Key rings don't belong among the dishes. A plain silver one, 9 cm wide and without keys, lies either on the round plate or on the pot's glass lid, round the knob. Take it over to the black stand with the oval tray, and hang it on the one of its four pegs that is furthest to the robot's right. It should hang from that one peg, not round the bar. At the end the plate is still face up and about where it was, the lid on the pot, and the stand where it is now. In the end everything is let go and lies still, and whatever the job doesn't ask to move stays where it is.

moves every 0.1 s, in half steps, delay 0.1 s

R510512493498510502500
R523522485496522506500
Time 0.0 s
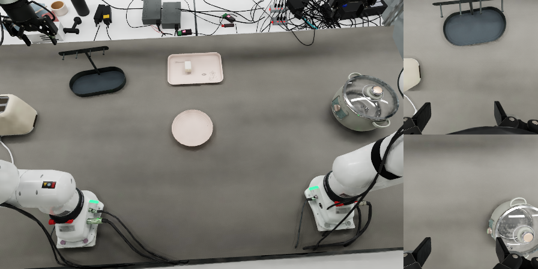C564 R632659443503600495600497502089e632602328 L356664418498600494600503506089e368600303

R542542470491540510500
R554558461487554515500
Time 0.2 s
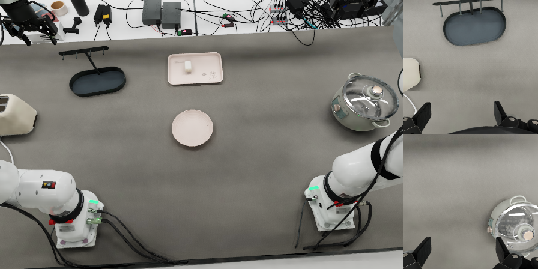C564 R635661442502600493600497495089e633602328 L356664418498600494600503506089e368600303

R559566453487564519500
R559568449487568521500
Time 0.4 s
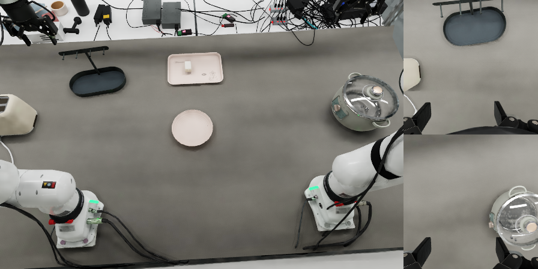C564 R640666439497599489598500481089e634602328 L356664418498600494600503506089e368600303

R557566449487570519500
R553564449489570519500
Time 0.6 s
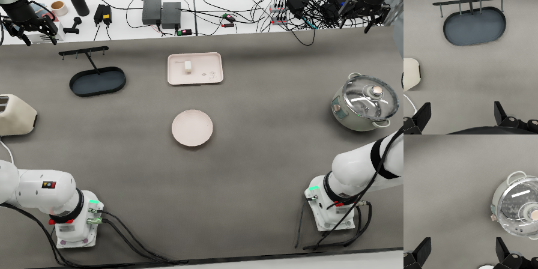C564 R646672435491598485593503464089e636602328 L356664418498600494600503506089e368600303

R549562449489570519500
R549560449489570519500
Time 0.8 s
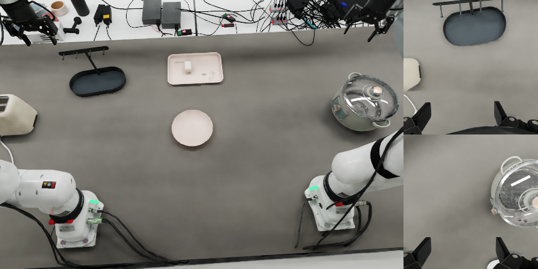C564 R651677432484597483586505449089e637602328 L356664418498600494600503506089e368600303

R549558449489570519500
R549558449491570520500
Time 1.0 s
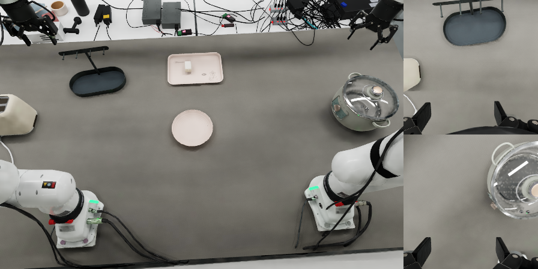C564 R655681430479596482579506438089e638602327 L356664418498600494600503506089e368600303

R549558451491570518500
R549558451489570517500
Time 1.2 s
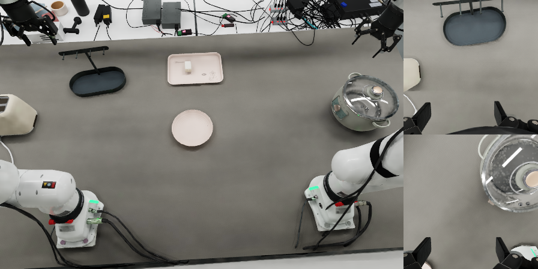C564 R661688425471594483564506423089e640602327 L356664418498600494600503506089e368600303

R549560449489570517500
R549562451489570517500
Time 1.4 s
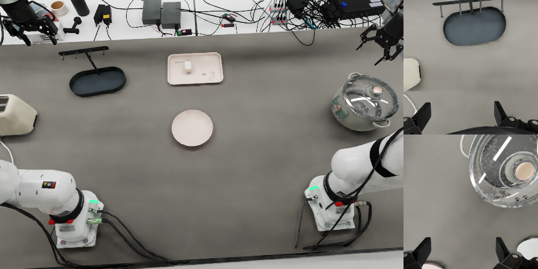C564 R666693421465592485550505413089e642602326 L356664418498600494600503506089e368600303

R555570451489570517500
R559576453489572517500
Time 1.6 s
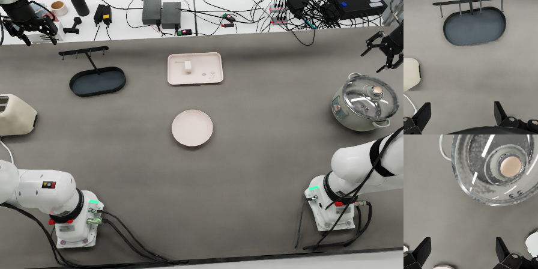C564 R671698417459590488535503406089e643602325 L356664418498600494600503506089e368600303

R554580459491560516500
R550582465493548512500
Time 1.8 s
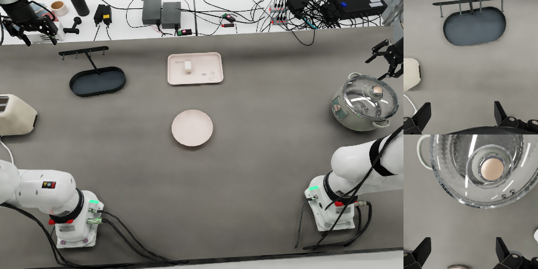C564 R676704413454588493519502402089e645602325 L356664418498600494600503506089e368600303

R537574478496532508500
R527566487498520506500
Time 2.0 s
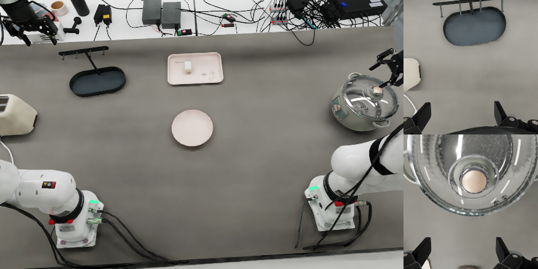C564 R680711409451587495510500401089e646603326 L356664418498600494600503506089e368600303

R516546499500512504500
R510532503502506502500
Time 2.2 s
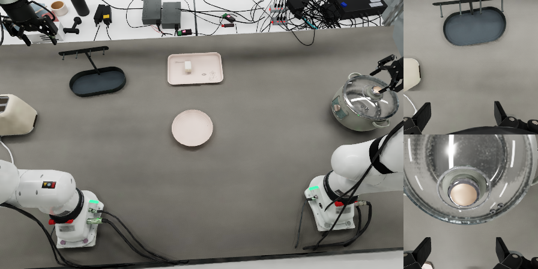C564 R682715408451587495507498400089e647603328 L356664418498600494600503506089e368600303

R506516506
R502506508
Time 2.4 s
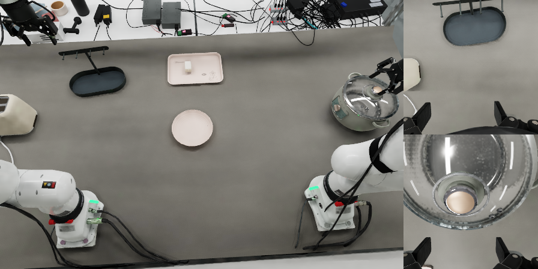C564 R683717408451587495507497400089e647604329 L356664418498600494600503506089e368600303

R502500508506502502500
R500498508506502502500
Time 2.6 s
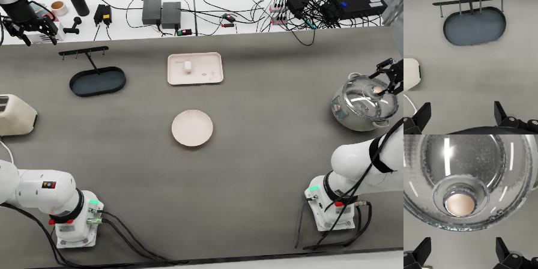C564 R683717408451587495506498400089e648604329 L356664418498600494600503506089e368600303

R500500506
hold
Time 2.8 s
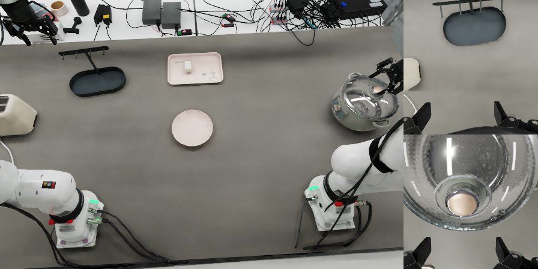C564 R683717408450587496506499400089e648604329 L356664418498600494600503506089e368600303

hold
hold
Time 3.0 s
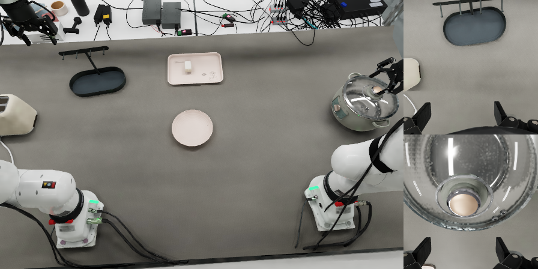C564 R683717409450587497506500400089e648604329 L356664418498600494600503506089e368600303

hold
hold
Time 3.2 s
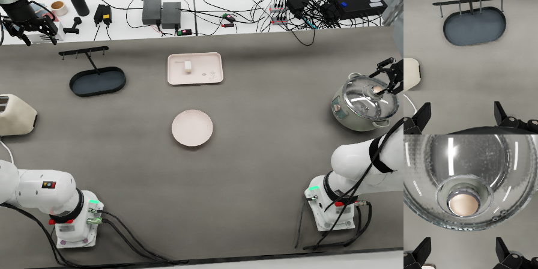C564 R683717409450586497506500400089e648604329 L356664418498600494600503506089e368600303

hold
R504520500502500500500
R508538500
R508542500504500500500
